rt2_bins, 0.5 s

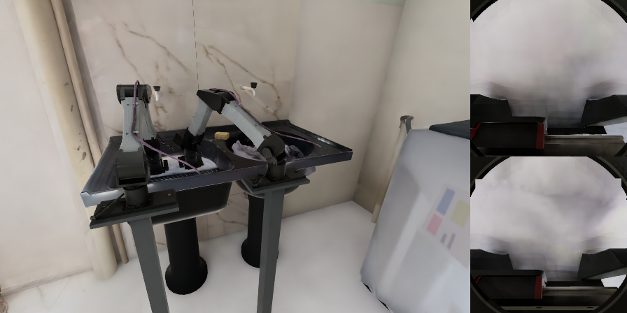R 416 17 -158, 44 -1 -90, 0 -100 1, 69. L 415 191 -160, 43 0 -90, 0 -100 0, 70. Camera -583 138 384, 86 -31 -40, -34 -94 0

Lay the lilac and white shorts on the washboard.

0 107 115 211 127 142 123 50 107 128 202 128 126 122 50
